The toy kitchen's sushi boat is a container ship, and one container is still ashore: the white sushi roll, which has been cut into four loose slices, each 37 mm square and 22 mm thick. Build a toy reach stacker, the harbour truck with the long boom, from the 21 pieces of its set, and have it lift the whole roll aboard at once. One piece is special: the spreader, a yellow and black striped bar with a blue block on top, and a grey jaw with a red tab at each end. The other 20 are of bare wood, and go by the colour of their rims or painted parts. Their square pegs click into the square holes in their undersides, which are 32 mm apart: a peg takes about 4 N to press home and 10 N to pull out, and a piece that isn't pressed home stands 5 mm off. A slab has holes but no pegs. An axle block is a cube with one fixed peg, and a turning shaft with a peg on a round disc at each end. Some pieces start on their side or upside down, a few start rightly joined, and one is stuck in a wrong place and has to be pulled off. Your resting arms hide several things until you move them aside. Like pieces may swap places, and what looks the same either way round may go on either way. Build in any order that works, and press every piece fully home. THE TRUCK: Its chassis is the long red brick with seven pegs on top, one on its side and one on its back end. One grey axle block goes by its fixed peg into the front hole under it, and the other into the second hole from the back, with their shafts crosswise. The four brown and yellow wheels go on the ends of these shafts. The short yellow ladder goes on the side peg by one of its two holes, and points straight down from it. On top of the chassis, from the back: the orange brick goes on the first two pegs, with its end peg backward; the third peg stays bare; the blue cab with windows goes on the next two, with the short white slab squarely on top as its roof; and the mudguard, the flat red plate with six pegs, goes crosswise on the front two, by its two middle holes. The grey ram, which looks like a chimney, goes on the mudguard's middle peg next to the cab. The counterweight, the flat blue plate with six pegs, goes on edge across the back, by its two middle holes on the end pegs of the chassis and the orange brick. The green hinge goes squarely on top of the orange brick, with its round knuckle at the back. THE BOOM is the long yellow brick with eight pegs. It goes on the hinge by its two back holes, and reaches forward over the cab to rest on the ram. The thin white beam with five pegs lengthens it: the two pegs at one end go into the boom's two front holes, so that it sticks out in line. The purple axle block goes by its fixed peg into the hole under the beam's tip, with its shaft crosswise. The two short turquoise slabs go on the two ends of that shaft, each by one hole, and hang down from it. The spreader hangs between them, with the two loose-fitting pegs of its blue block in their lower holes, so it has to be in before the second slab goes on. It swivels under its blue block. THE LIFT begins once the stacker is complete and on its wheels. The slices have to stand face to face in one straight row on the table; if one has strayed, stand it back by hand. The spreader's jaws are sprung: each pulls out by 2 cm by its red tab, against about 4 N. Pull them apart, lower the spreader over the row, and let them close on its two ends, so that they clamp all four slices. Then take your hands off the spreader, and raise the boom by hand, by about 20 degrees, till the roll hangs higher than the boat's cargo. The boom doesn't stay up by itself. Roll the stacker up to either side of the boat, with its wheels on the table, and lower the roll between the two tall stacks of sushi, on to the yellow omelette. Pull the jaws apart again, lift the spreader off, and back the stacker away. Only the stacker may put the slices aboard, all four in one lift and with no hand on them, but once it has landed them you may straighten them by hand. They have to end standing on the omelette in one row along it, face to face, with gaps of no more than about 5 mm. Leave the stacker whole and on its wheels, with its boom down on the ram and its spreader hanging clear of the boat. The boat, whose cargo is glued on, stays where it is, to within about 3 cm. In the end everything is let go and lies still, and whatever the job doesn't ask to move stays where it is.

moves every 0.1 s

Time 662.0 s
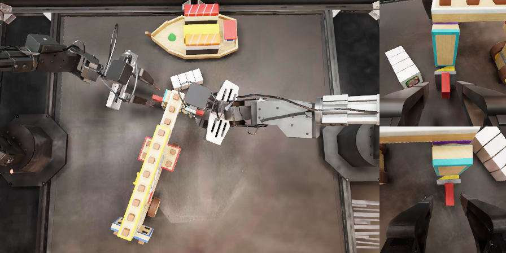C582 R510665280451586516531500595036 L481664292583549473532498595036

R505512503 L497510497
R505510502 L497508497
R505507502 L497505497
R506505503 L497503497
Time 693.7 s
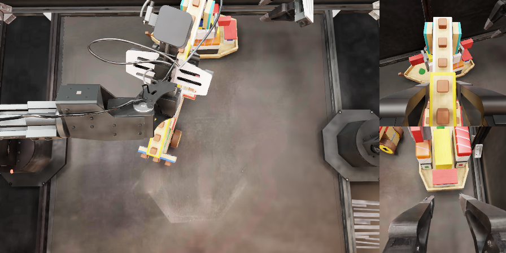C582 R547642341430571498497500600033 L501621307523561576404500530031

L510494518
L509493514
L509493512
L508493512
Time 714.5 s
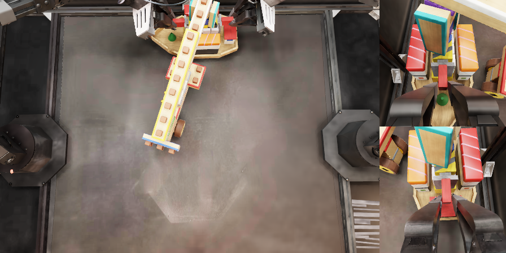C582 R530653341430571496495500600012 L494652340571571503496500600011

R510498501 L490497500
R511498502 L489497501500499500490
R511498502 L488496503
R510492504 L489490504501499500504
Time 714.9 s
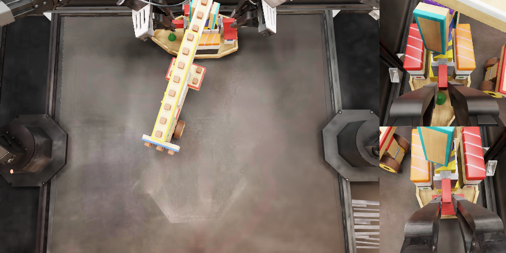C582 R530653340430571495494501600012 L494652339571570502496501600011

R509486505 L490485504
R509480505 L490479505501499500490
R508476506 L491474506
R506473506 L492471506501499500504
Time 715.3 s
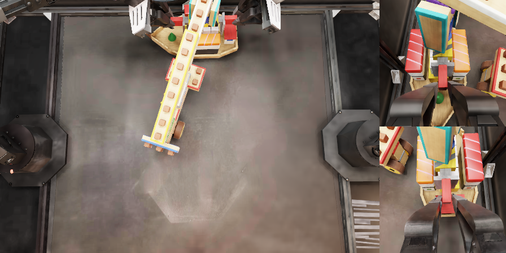C582 R531647339430571495494502600012 L493647338571571501497501600011

R505472506 L491470505
R502477498 L489475497
R498482490 L487482489
R494490480 L486489479
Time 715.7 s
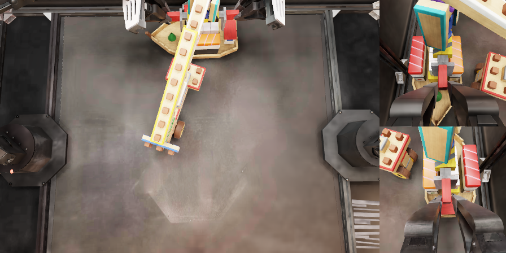C582 R530640336430571496494501600012 L491640335571570502497500600011

R492496473 L485495472
R490500469 L484498468
R490500468 L484499466
R489501466 L485499465
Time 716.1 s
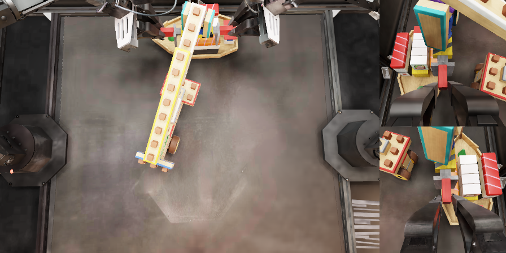C582 R526640325429571496494500600012 L488639324571571502497500600011

R489501466 L485500465
R489502466 L485500465
R489503466 L485501465
R491511475 L489510473
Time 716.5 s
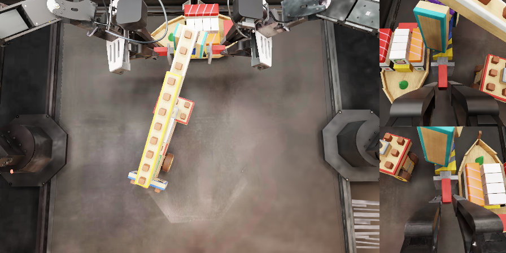C582 R521639312429570496495500600012 L484639311571570502497500600011

R494520483 L492518482
R497530492 L495528491500498500490
R498537498 L497534497
R499541500 L499537499499498501504
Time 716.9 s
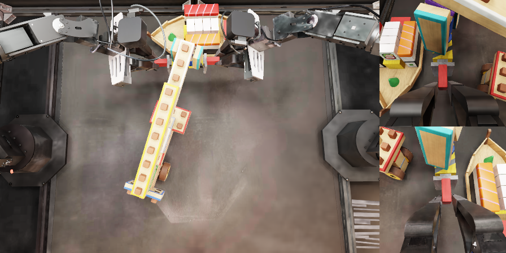C582 R519647309428569497494498600012 L484646308572569504497498600011

R500542500498501498500 L500539499498499501500
R501540499498501498500 L500537499498498501500
R502537499498501497500 L499534499497498502490
R502529499498501497500 L498525499497498502490
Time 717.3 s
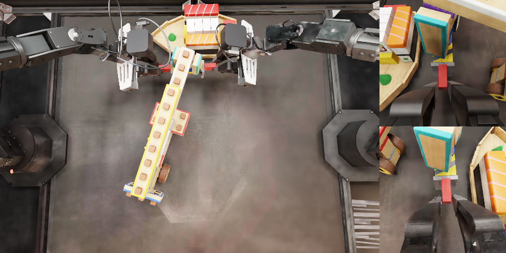C582 R518657310429570497495499600012 L485656309572569504496498600012

R502525499 L497522498497499502504
R502523498 L498520498
R502521498 L498519498498499501490
R501518497 L498516498
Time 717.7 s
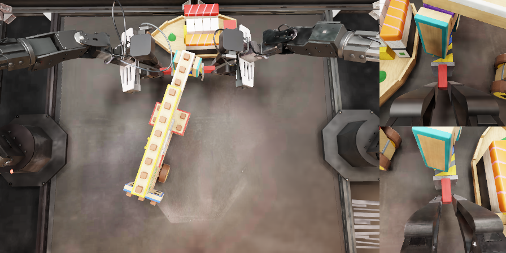C582 R518662310429571498495499600012 L485661309571570504496498600012

R501517498 L498514497498499501504
R500517498 L498514497
R500516498 L499514497498499501490
R501516497 L499513497
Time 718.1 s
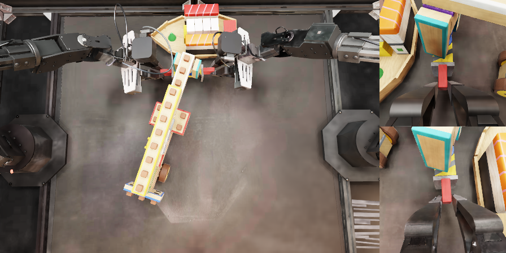C582 R518665310429571498496499600012 L485664309571570504496498600012

R501512497 L499510496498499500504
R500509496 L499507496
R500508496 L499505496498500500490
R501506496 L499504496
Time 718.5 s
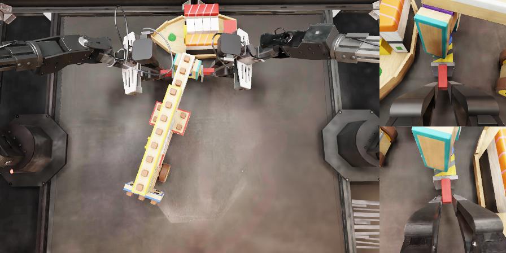C582 R518666310430571498496499600012 L485666309571570505496498600012

R501507496 L499504497498499501504
R500506496 L499504497
R500506497 L499504496498500501490
R500506496 L499504496
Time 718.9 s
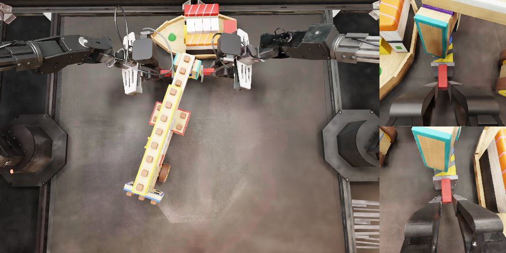C582 R518666310429571498496499600012 L485666309571570505495498600012

R501506496 L499504496498500501504
R501506496 L499504497
R500506497 L499504497498500500490
R500506497 L500504497
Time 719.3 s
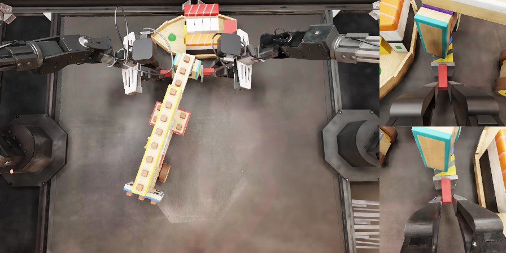C582 R518666310430571498496499600012 L485666309571570505495498600012

R501506496 L500503497498500500504
R501506496 L499503497
R500506497 L499503497498499500490
R500506497 L499503497
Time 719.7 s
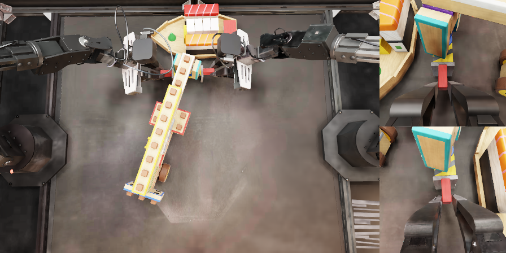C582 R518666310430571498496499600012 L485666309571570505495498600012

R501506496 L499503497498499501504
R501506496 L499503497
R500506497 L499503497498500500490
R500506497 L499503497
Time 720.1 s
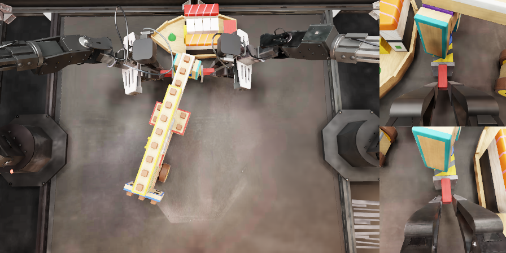C582 R518666310430571498496499600012 L485666309571570504495499600011

R501506496 L499503497499500500504
R501506496 L499503497
R501506496 L500503497
R500506497 L499503497498500501490
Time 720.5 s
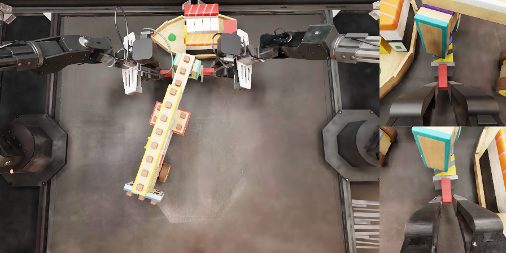C582 R518666310430571498496499600012 L485666309571570504495498600012

R500506497 L499503497
R501505497 L499503497499500501504
R501505497 L500503498
R501505497 L500502497499500500490
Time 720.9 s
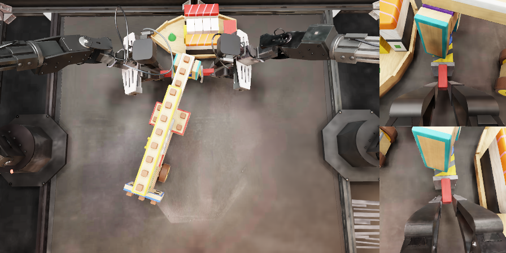C582 R518667310430571498496499600012 L485666309571570504495499600012

R501506497 L500504497
R501508497 L500505497499500500504
R501509497 L499505497
R501508497 L500505497498499500490
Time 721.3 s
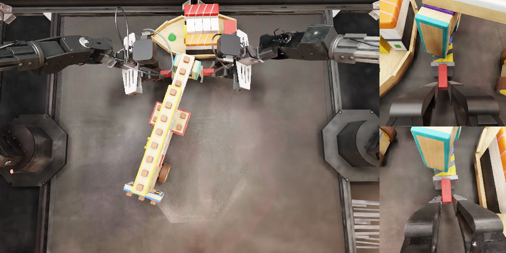C582 R518667310429571498496499600012 L485667309571570504495498600012

R501507497499499500523 L500504497498499500522
R501507497499499499523 L499503497498499500523
R502507497499499499514 L499503496498500501517
R503507498 L499503497
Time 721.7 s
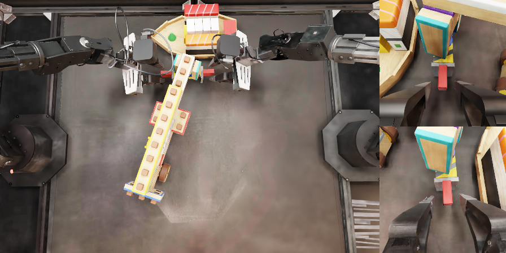C582 R517667310429570497496500600033 L485667309571570505495499600033

R502507498 L499503497
R503507499 L500503497
R503506499 L500503497
R503506499 L500502497
R503506499 L500503497
R503507499 L500503497
R503506499 L500502497
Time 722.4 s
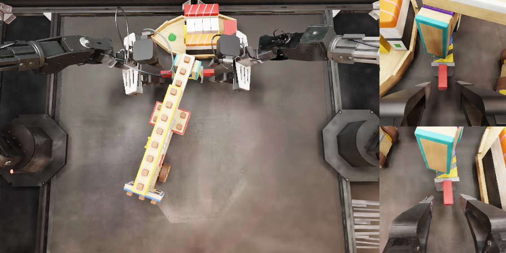C582 R517668310429570497496500600033 L485667309571570505495499600033

R503506499 L499503496
R503506499 L500503497
R502505499 L500503497
R502505499 L499503496
R502505499 L500502497
R502505499 L500503497
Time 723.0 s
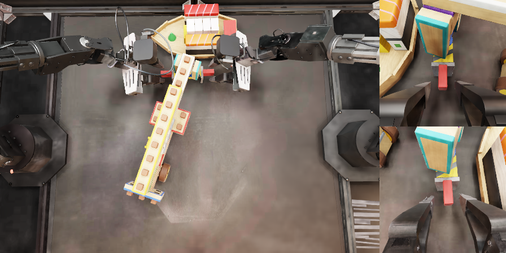C582 R517668310429570497496500600033 L485667309571570505495499600033

R502505499 L500503497
R502504499 L500502497
R502503499 L500502497
R502502500 L499503496
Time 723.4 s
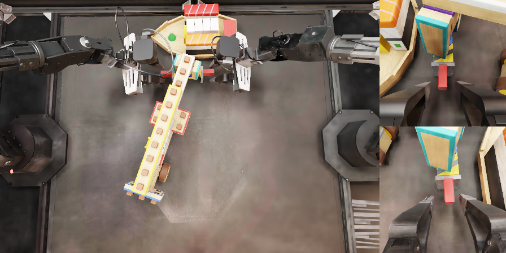C582 R518669309430571496495500600033 L485667309571570505495499600033

L499503496
L500503497
L500503497
L500502497
L500502497
L500503497
L499503496
L500503497
L500503497
L499503496
L500503497
R504495500 L495498497
R509490500 L490493496
R515481502 L483485497
